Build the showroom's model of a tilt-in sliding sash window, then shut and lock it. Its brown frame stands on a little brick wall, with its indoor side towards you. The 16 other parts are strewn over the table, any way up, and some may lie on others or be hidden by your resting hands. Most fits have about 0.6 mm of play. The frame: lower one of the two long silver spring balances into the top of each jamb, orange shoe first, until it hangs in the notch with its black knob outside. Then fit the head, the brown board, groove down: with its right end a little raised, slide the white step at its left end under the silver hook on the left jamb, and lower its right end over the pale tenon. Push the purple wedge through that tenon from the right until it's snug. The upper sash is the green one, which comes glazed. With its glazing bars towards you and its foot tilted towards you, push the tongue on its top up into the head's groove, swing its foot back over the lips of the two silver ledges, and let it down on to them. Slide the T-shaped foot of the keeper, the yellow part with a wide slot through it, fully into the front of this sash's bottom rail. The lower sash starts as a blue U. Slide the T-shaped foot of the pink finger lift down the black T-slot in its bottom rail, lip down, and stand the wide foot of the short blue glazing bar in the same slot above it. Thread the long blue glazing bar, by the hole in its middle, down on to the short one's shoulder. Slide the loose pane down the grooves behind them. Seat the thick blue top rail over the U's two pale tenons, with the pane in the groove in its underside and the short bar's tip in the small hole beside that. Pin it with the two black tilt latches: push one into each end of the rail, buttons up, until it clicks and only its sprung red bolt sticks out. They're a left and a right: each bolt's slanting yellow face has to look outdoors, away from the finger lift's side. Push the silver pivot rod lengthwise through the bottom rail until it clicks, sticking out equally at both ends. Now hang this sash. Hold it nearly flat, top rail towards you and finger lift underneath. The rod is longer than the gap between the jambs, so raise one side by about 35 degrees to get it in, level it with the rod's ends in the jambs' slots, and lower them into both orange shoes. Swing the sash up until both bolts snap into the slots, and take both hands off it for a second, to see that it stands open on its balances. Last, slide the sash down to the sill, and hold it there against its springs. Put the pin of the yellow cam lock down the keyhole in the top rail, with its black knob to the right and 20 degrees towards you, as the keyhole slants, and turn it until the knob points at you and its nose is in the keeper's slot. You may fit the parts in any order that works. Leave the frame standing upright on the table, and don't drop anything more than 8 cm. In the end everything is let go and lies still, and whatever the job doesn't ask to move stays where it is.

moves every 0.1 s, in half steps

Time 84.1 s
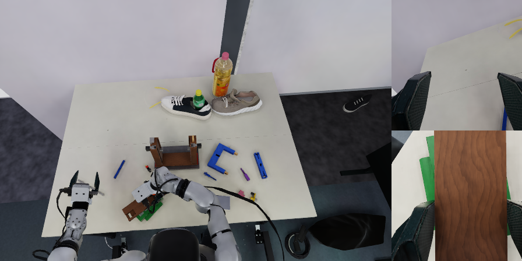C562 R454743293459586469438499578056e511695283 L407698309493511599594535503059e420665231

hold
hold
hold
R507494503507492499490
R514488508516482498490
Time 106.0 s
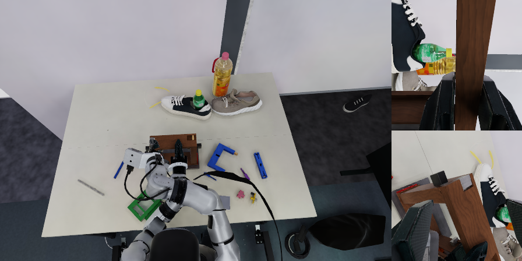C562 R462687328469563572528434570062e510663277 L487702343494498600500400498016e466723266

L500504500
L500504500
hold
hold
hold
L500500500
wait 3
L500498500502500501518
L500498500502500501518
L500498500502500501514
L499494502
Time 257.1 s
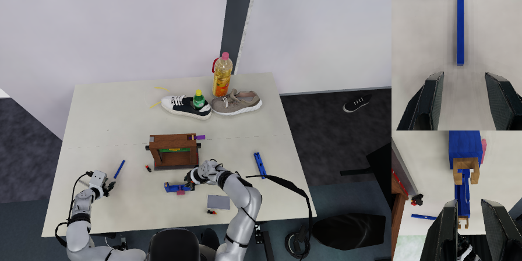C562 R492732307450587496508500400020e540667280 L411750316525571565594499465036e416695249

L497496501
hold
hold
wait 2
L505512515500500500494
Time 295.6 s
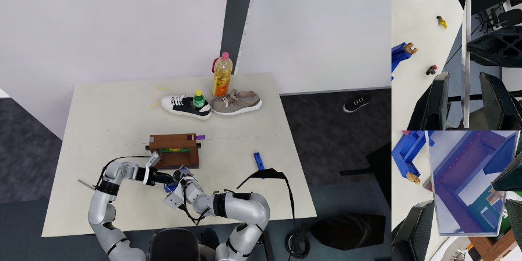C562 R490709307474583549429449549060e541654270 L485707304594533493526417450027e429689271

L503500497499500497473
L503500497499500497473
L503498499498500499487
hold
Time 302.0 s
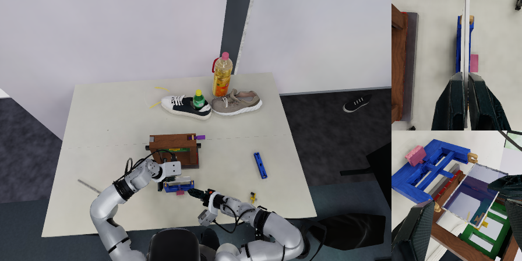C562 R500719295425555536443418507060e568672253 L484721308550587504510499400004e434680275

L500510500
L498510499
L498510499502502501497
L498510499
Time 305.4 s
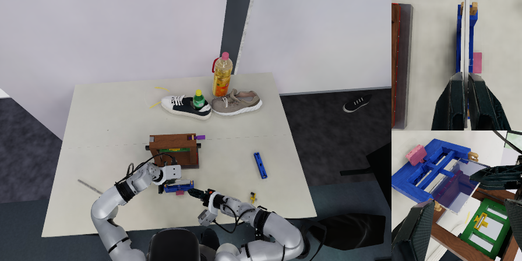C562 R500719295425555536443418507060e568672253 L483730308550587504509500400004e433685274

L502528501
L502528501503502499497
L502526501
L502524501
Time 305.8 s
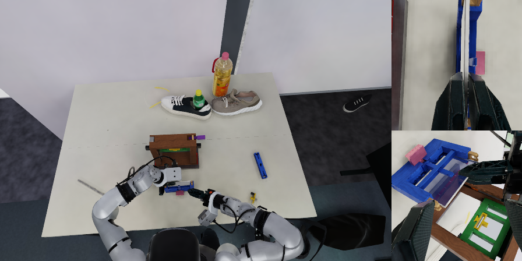C562 R500719295425555536443418507060e568672253 L483735308550586504508500400004e433688274

L502518501
L502514501
L502514501
L502512501
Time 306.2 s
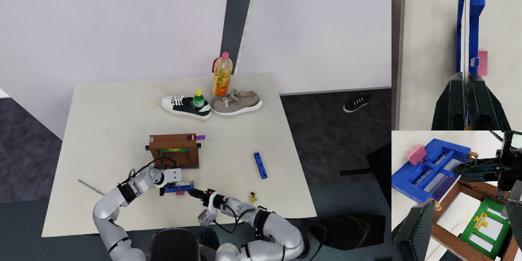C562 R500719295425555536443418507060e568672253 L483738308550586505508501400004e433689274

L502510501
L502506501
L500508500
L500510500
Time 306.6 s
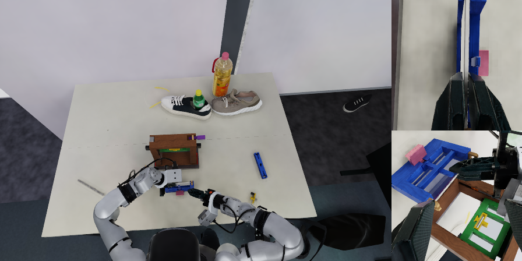C562 R500719295425555536443418507060e568672253 L483739308550586505508501400004e433690274

L500508500
L500504500
L501504498
L501504498
hold
L501504498
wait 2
L500502500
L500500500
L500500500500500500518
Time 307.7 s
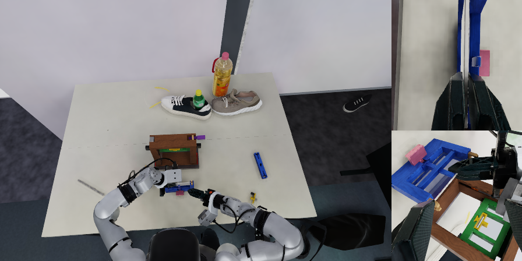C562 R500719295425555536443418507060e568672253 L483740308550586505508501400004e433691274

L500500500500500500518
L500498500500500500513
L499494502
L500494500
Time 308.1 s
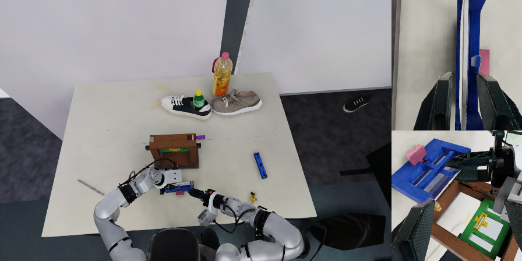C562 R500719295425555536443418507060e568672253 L483740308550586505508501400021e433691274

L499494502
L499494502
L489476500
L478456500
L472446495
L473446491
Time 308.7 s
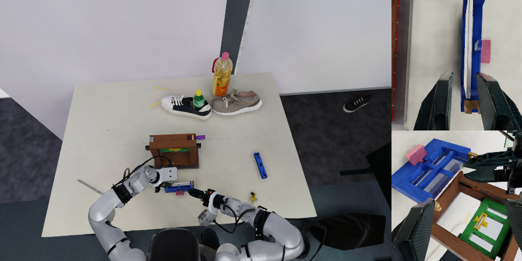C562 R500719295425555536443418507060e568672253 L478733309549587507509503400021e430687272

R512514498489502506490 L487466490
R522526498478506513490 L499484493
R538538498467512517495 L505498493
R543538500464516520500 L503498497
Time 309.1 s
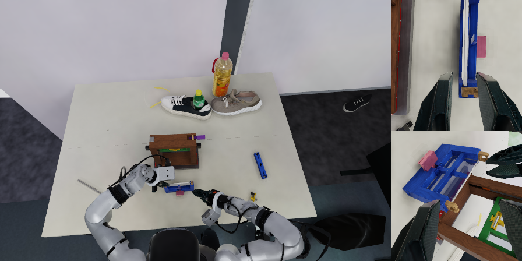C562 R505724294423555532450416521050e569673253 L477730308549587506509502400021e429685271

R549538502464518520500 L503498497
R553534506466522521500 L503498497
R559532513468524520500
R566532518468528520500
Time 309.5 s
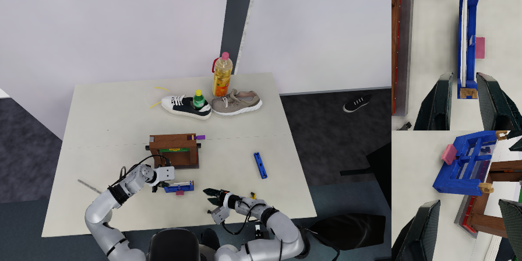C562 R515731296421552531463418544050e569675254 L477730308550586506509502400021e429685271

R570528530474530517500
R570522541481532516500
R559514541487526512500e503520510
R555506550493526508500e501522509
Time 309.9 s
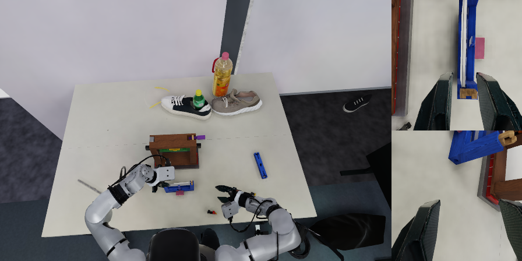C562 R526737300423552537478424561050e568678258 L477730308550586506509502400021e429685271

R549492567501528507500
R550486580506530507500
R537492554504522506500
R538488556504524506500
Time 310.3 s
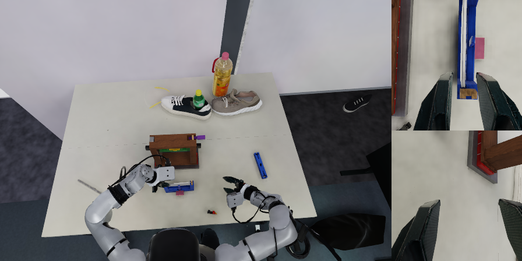C562 R533737311428550548489423563050e568681261 L477730308550586506508502400021e429685271

R544486563503528508500
R546486564503530508500
R554484563502536512500
R561482563501540513500
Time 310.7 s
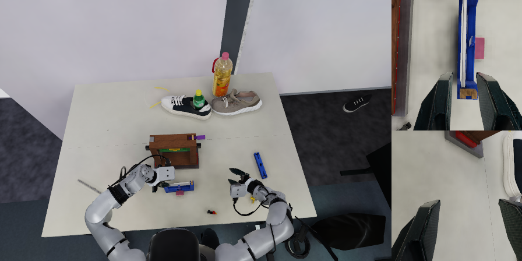C562 R540737321435547560504424564050e567684263 L477730308550586506508502400021e429685271

R547486545500530511500
R550484537499530513500
R555486535496532516500
R563488536492538520500
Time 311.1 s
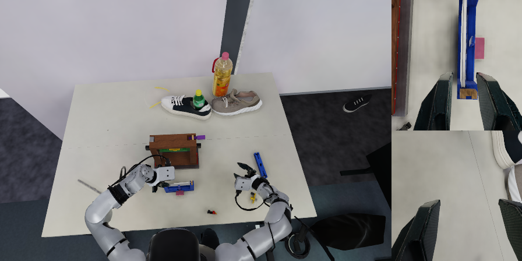C562 R549737326444545569522428565050e566686264 L477730308550586506508502400021e429685271

R565486532493540523500
R563488525491538527500
R559490519491536529500
R557490514491536529500
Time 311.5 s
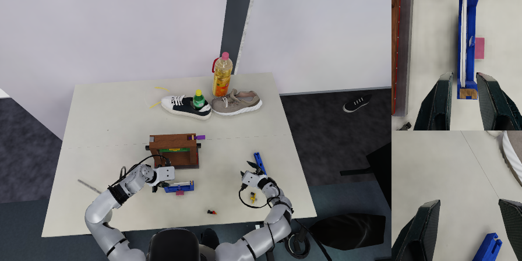C562 R558738329452544576547439564050e567690263 L477730308550586506508502400021e429685271

R556490510493534529500
R555494503490532530500
R555494498490532530500
R549494496492532531500
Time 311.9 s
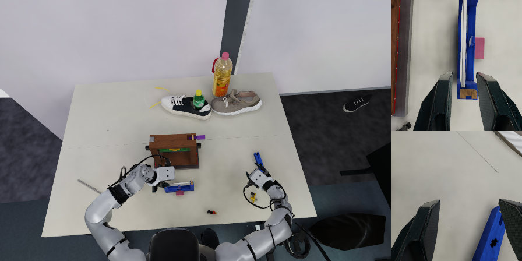C562 R565740328458543580568456559050e568692261 L477730308550586506508502400021e429685271

R549498490490532530500
R548502487489532532500
R549502485489532532500
R549506481490532530500e512506470
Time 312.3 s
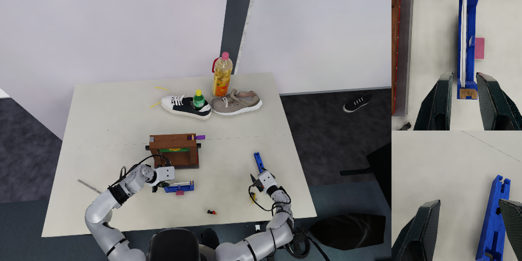C562 R572744324465544583585477548050e569693259 L477730308550586506508502400021e429685271

R550506477489532528500e513502467
R545500479490530524500
R535492488494524519500
R536496486495522513500
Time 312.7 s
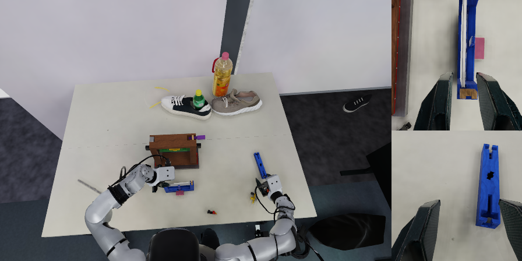C562 R578747320472546584594493534050e571694254 L477730308550586506508502400021e429685271

R528496490497516507500
R527494492497514503500
R528494490497514501500
R529496488497514501500e506498479
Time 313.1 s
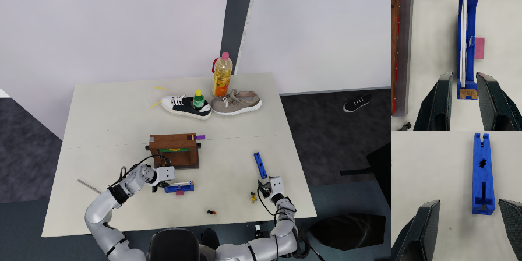C562 R580748318477548585596499527050e571693253 L477730308550586506508502400021e429685271

R528496490497512501500e507500477
R523490496498508499500
R521480506503508499500
R522486500501508496500
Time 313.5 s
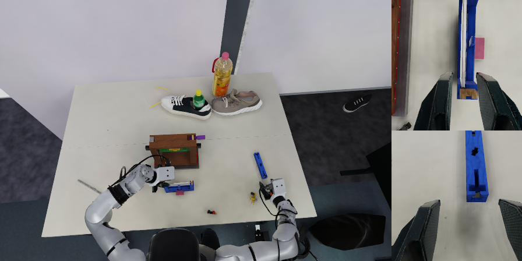C562 R582749316479550584597502523050e572694251 L477730308550586506508502400021e429685271

R518488499501506496500
R515488500
R515488500
R517488500
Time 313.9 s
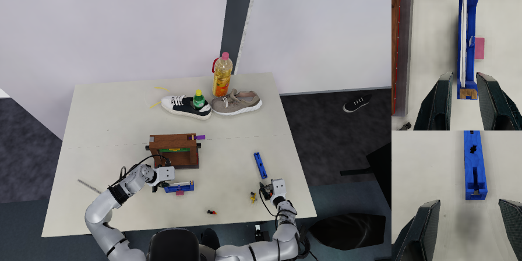C562 R582750316481550584598502521050e572693251 L477730308550586506508502400021e429685271

R515486500
R513490501
R506494500
R504496501
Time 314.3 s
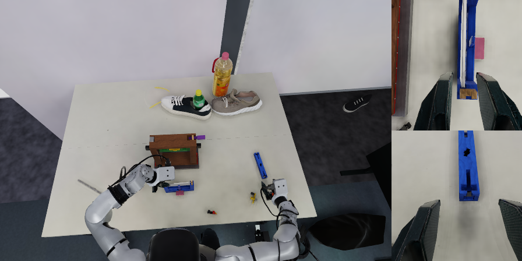C562 R584748316482550585598501520050e572693250 L477730308550586506508502400021e429685271

hold
hold
hold
hold
R498508516500500500494
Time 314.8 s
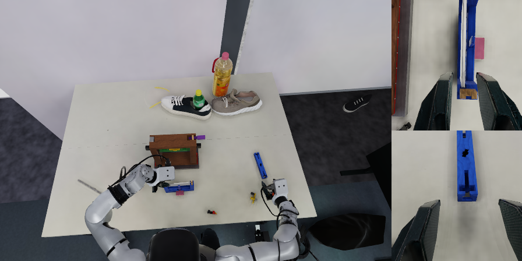C562 R584748316482549585598500520049e572693251 L477730308550586506508502400021e429685271

R496516531500500500494
R496522537
R495522533
R496520531
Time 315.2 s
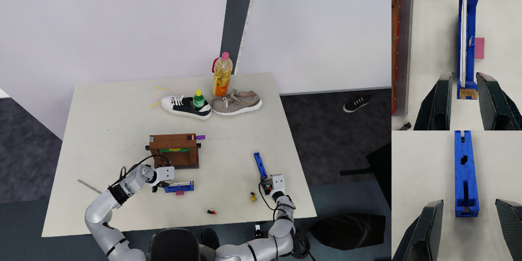C562 R584751322483549586598500519045e570699254 L477730308550586506508502400021e429685271

R495518528e486536514
R495518528e484538513
R495514528
R496510526
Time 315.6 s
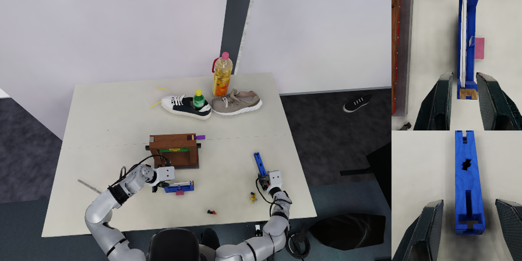C562 R583755327483549585598500520045e567705257 L477730308550586506508502400021e429685271

R498510521
R497506512
R498504506
R495502502
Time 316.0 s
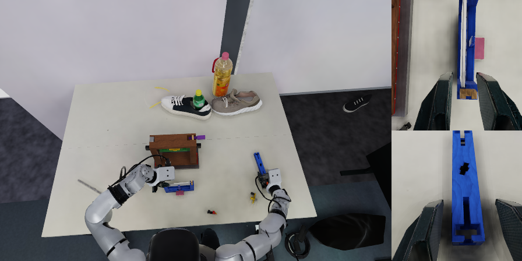C562 R583756329483549585598500519045e565707260 L477730308550586506508502400021e429685271

R495502502
R492502503500498500460
R492502503500498500460
R492502503500498500470
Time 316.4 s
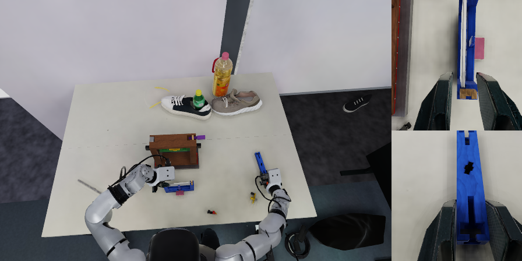C562 R583756329483549585598499520022e565707260 L477730308550586506508502400021e429685271

R493502501500498500479
R496502500500498500479
R497502501500500500479
R500486500
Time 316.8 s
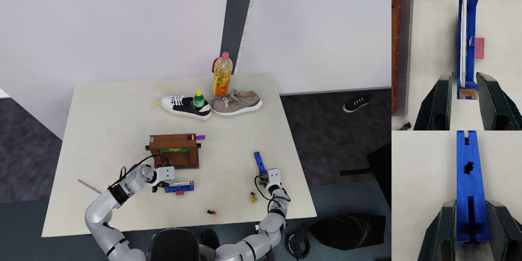C562 R582755329483549586598499520022e565706259 L477730308550586506508502400021e429685271

R500472500
R494460498
R494454498
R494468498
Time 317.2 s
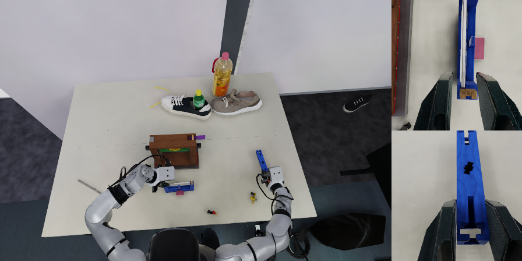C562 R582748329483549585598498520022e569700257 L477730308550586506508502400021e429685271

R493486501
R499496502
R504494501
R506494502
R506494502
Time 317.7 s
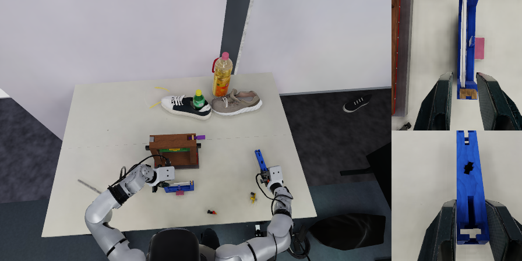C562 R582748329482550585598499521022e569698257 L477730308550586506508502400021e429685271

R506494502
R502494501
R502496501
hold
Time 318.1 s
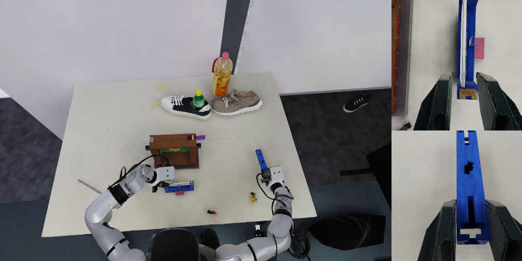C562 R582747329483549585598499520022e570698256 L477730308550586506508502400021e429685271

hold
hold
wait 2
R484496496506498496490 L501494498497494490529
R471490493513498490490 L500488496495488481529
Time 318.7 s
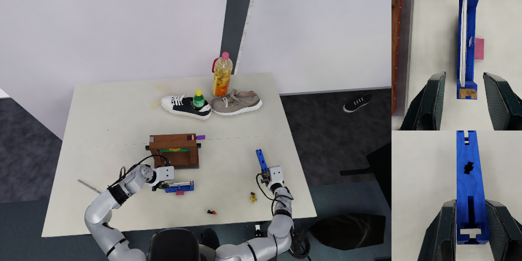C562 R582747329484549586598498519022e570698256 L477730308551586506509501400033e429685271

R446480489522498483490 L501482492493482469516
R432472488528496479490 L502478490493480465500
R418470484531494476490 L504476489492480460500
R417472482533494477490 L506474491492480460500
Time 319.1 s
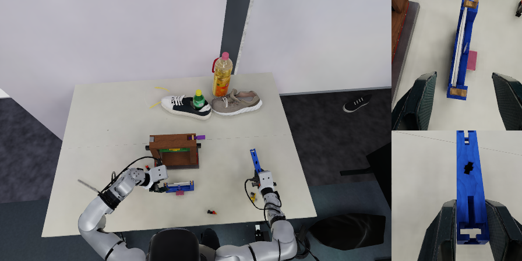C562 R572742327490535593597482517022e572694251 L477727306567574510523492403049e423688265

R418470480533494477490 L507472492492478460500
R420470479531494476490 L507470492492478460500
R416470477531494476490 L506470491492478460500
R415472475532494474490 L504470491492478460500
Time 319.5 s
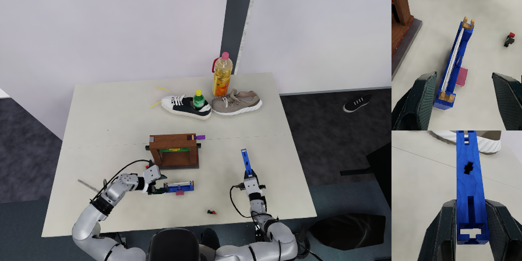C562 R560736324495517598592464511022e572695251 L477723304580558517533481408049e419690259

R412472473532494474490 L503470493492478460500
R412474473533494472490 L505468493493478458500
R411470475533494472490e493536501 L505468493493478458500
R411468475535494471490e490540503 L503468493492478460500
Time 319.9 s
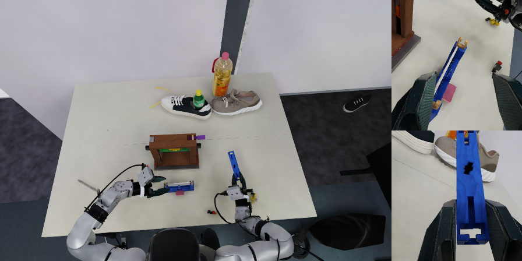C562 R546733320495500600585448504022e571700252 L477719303588540526540468414049e416691253

R415458476538494470490 L500470494492478460500
R412454478540494471490 L500470494492476460500
R414458474537494472490 L499470493492476460500
R412464471537494472490 L499468493492476460500e493514465
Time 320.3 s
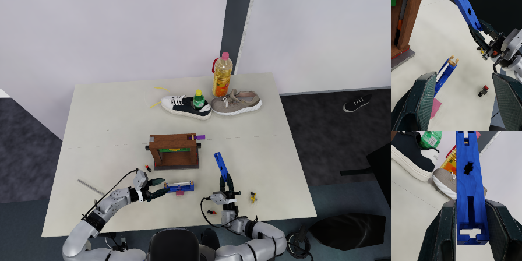C562 R533726317492479597575434492022e567707254 L477715301590521537543454422049e415691247

R415464470538496470490e470554505 L498470495492476460500e494516467
R413462469537496472490e468558500 L500466496494476461500
R419456472539498473490 L500464496496476462500
R418450473542496471490 L496470494493476463500
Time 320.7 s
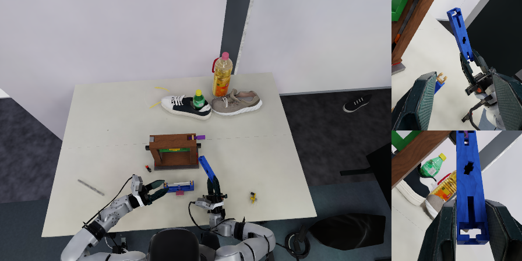C562 R519721313486462591563425479022e561717256 L477711300587502550541441431049e414694242

R417454471540496471490 L494472493492476462500
R416460468537496472490e455542504 L494474493492476462500
R418462467537496472490e454540501 L495478491493478465500e501532470
R424460469538498474490 L497482492493482469500e503538471
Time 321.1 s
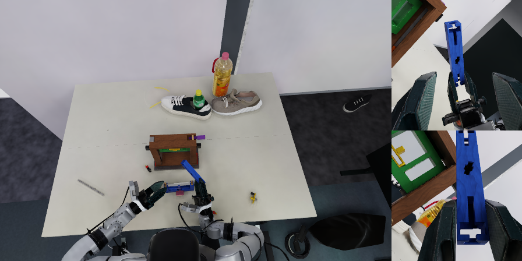C562 R505716309476448582549421464022e554723258 L476707300578487562536429440049e414697238

R449466477531498482490 L498486495497488481500
R451474476523496486490 L501490498500496494500
R453478477520494487490 L501500496
R450474475522494489490 L502506494
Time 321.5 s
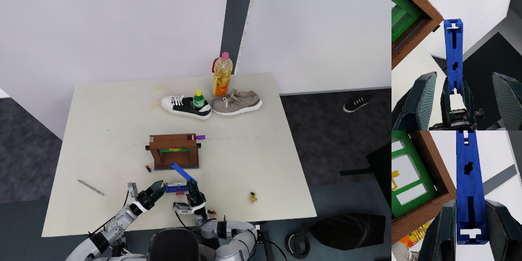C562 R497712307470440574541422453022e548725261 L476704300574482564534427440049e414700236

R460480477519494490490e478510502 L502506494
R465480480516496493490e481510499 L502506494e503516486
R471480480515496495490 L501506496e503520486
R476480484512496496490 L501502496
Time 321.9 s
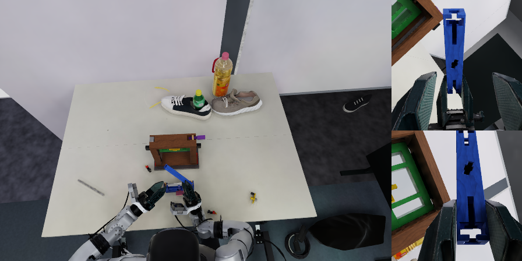C562 R493711306466437570535423447022e545726262 L476705299574482565533426442049e415702235

R475480481512494498490
R473482481510494497490
R473482481512494498490
R477484482509494499490 Le506520490
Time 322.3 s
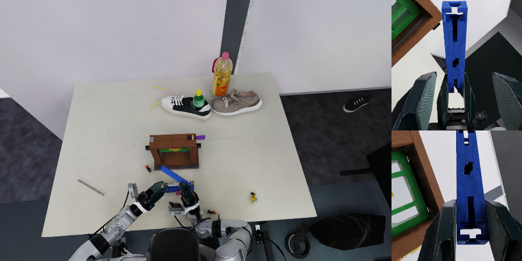C562 R490710305464436567533423445022e544726263 L476705299575483564534426441049e415702234

R483486484507494503490 Le506520490
R489486485505494504490
R491486485505494504490
R491486485505494504490
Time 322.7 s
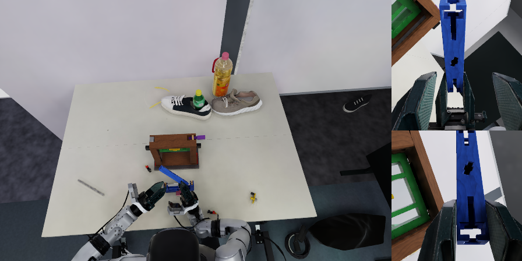C562 R489709305463435566532424444022e543726263 L476705299575483564534426441049e415704233

R489486485505494504490
R492490488503496503490
R495492491
R498496495
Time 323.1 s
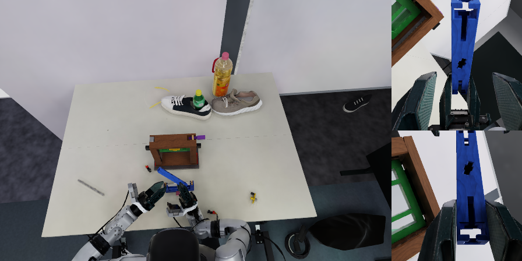C562 R488708303463433565535425443022e543726263 L476705299575483564534426441049e415704233

hold
hold
hold
R502500501493492508490
R504500500484484513490
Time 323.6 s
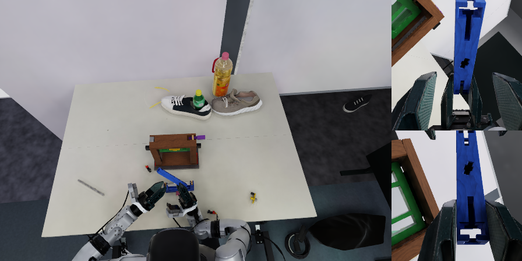C562 R488708303462434564538425445022e544726263 L476705299575483564534426441049e415704233

R508500501475476520490
R509502504471474523490
R509500504469472524490 Le505516493
R509500504469472524490 Le507518492
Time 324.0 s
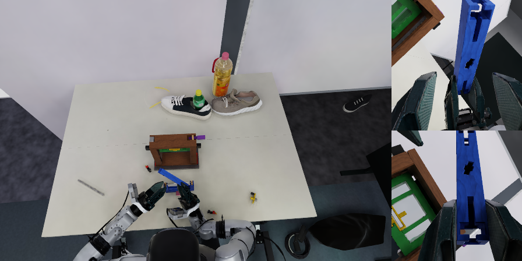C562 R489708303460439568552424462022e548724262 L476705299574483565533426442049e416705233

R510500502469472524490
R508500501468472526490
R508500501468472526490
R508500501468472526490
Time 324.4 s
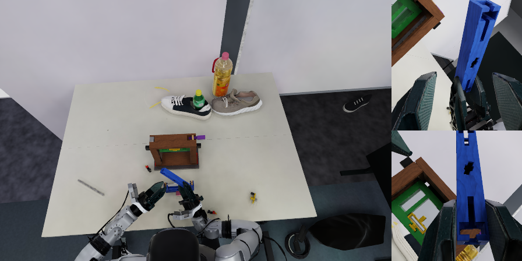C562 R490708303455446571568428488022e553721261 L476705299575483564534426441049e416707232

R510500502468472526490 Le509518493
R510500502468472526490 Le509522493
R510500502468472526490 L512502498506504502521
R508500501467472528490 L525502497514508503521
